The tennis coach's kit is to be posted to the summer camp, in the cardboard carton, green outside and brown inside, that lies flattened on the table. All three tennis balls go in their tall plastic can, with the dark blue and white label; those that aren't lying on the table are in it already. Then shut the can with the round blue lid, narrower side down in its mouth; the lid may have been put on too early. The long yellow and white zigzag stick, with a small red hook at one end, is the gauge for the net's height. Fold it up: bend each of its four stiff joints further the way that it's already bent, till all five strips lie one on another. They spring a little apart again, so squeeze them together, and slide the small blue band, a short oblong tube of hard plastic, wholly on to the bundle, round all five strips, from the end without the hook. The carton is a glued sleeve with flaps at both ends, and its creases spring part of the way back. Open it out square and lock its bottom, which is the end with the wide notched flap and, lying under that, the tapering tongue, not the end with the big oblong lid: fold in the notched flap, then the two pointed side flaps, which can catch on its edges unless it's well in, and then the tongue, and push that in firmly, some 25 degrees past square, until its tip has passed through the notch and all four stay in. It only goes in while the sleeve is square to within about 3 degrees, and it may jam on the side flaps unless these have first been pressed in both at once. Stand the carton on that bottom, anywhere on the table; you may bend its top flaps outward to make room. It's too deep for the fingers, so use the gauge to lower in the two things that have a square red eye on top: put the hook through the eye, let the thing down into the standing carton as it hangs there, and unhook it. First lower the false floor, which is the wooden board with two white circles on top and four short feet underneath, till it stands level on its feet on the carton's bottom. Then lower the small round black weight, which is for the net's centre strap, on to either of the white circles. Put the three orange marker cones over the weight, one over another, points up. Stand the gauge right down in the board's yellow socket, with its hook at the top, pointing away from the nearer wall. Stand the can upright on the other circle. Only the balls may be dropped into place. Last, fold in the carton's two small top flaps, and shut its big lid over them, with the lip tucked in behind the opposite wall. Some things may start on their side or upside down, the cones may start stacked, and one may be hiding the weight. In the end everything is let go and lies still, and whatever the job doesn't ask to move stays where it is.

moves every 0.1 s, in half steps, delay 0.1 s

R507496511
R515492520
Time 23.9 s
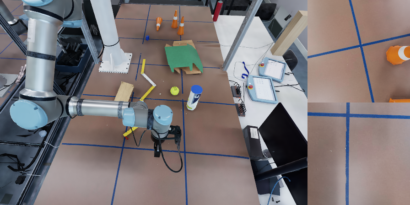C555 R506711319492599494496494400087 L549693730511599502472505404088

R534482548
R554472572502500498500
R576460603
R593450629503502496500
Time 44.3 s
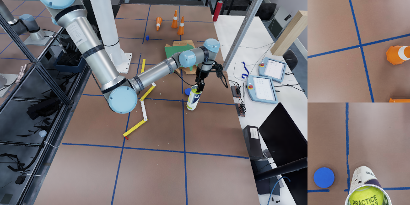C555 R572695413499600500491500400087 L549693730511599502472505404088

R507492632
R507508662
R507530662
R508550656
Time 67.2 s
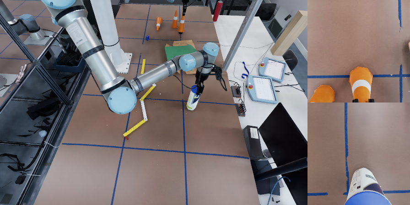C555 R572700411500600500491500400087 L578699658500600501491501400021

L558438513
L595460520
L627478530
L639490532
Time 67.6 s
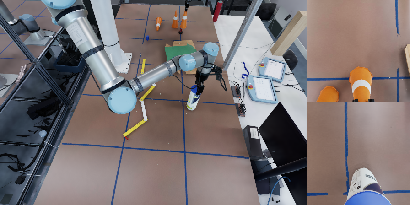C555 R572700411500600500491500400087 L586692660500600501491501400021

L641498532
L620520527
L598540522
L567568516
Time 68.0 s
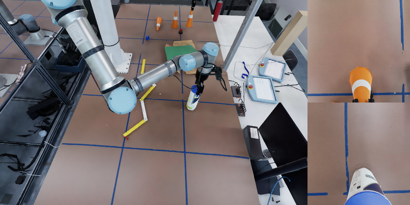C555 R572700411500600500491500400087 L602693664500600501491501400021

L541588509
L523590503
L510586499
L504572498
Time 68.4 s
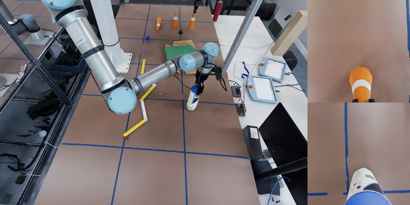C555 R572700411500600500491500400087 L607702665500600501491501400021

L502560498
L500544498500500500519
L498530500500498500519
L498520500500498500519
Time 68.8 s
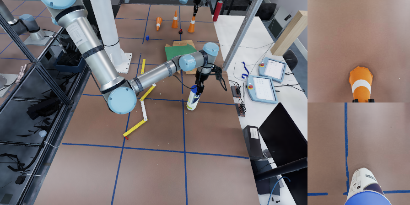C555 R572700411500600500491500400087 L607708665500600500491500400021

L498512500500500500519
L498510500500500500519
L498508500
L498506500
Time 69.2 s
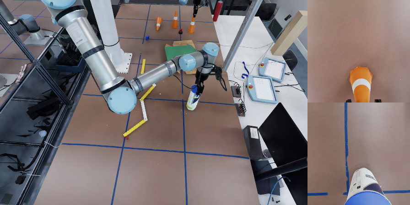C555 R572700411500600500491500400087 L607709665500600500491500400040

L498504500
hold
hold
hold
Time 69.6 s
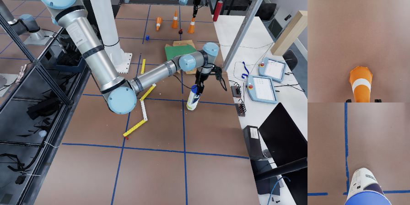C555 R572700411500600500491500400087 L607710665500600500491500400040

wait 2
R500490500 L502484500
R500480500 L502470500
R500462500 L502442500
R500446500 L502420500
R500446500 L504418498
R500450500 L502424498
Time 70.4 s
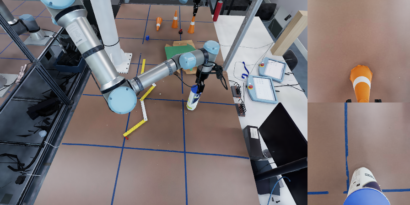C555 R572696410500600500491500400087 L606704665500600501492501400040

R494464517504496501500 L494448487496502502500
R488476532509492505500 L486470474493504505500
R475484568518482512492 L467494444483510510500
R462490600526474517492 L449510418474516515500
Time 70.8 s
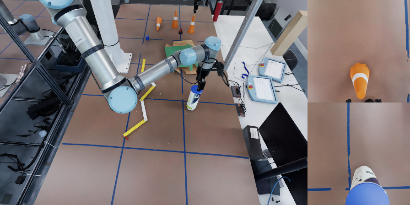C555 R572692413499600502493502400087 L605699663498600499491499400040

R446486642539462523484 L424522383462522521500
R432484676550454526484 L401532358455528528500
R423474700560450527478 L384530338448532531500
R416466710566448528483 L373524327442534534500
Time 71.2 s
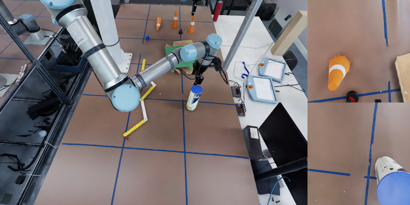C555 R565690429487598518507519402076 L596701649488598484482482403040

R415452717572448525478 L364514320436534535500
R413442717576450522483 L360504319434532535500
R415432717579452518478 L356490321430530533500
R417424714583454516484 L354478323428528534500
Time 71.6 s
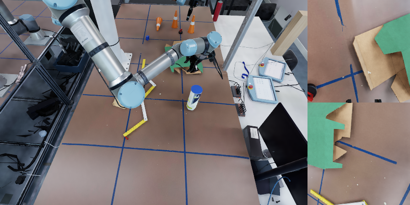C555 R555684455471586541524548416059 L580703627471588462474454415040

R423414712588458511479 L352462326424526534500
R426408707594462508484 L353448327422524536500
R437406700593482516480 L355434331418520537500
R444404693590498527485 L357420333414516537500
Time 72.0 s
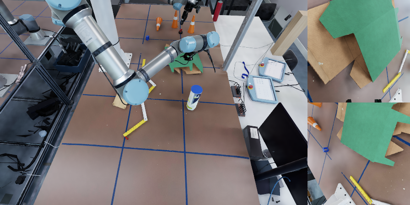C555 R546674480458565564533576444043 L562699606454567441475427437040

R463424668586510523484 L368408340410506538495
R481442646582516514489 L379400344408498540495
R496472609581514487490 L404398351408486540495
R506496580578510464495 L423398359408476540490
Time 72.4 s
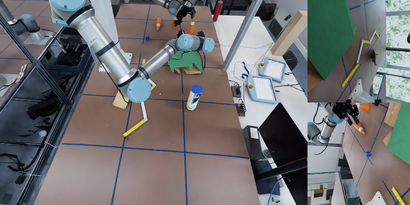C555 R541665500456534583525594475029 L545688587444532424488406469038

R516540546571516442492 L457416370414462539500
R523574521566524431494 L483432381422448538500
R525624489550534431486 L513470397436436533500
R523662461534542435487 L537504411450424531500
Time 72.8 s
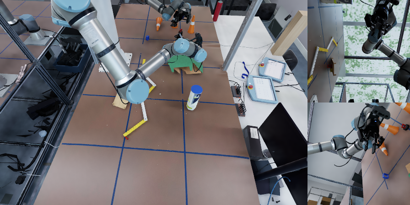C555 R543669505468516593546589501024 L540678571455494411507400504030

R514680440517542443482 L556556432471414524500
R506684425503540449485 L568598449488406520500
R498668424497534458484 L568644477509404511500
R494648426491528465489 L563676500525404505500
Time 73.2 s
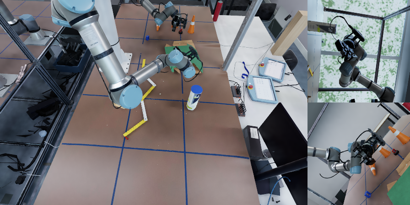C555 R545690498488514598565576497010 L546685563490479403513403520030

R492616440491520475490 L548698528542410499500
R492590453491514481494 L535710550554418493500
R492560469493510489495 L519700568561430490500
R493538481495506495500 L506688580563440488500
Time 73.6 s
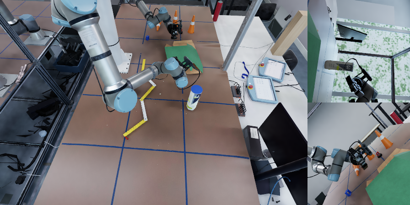C555 R545702491498518598573568489001 L552709566527496404508401506030

R495522491 L496658581559452488500
R496512497 L490634578555462489500
R496508499 L490600564543472490500
R496506501 L491574552533480492500
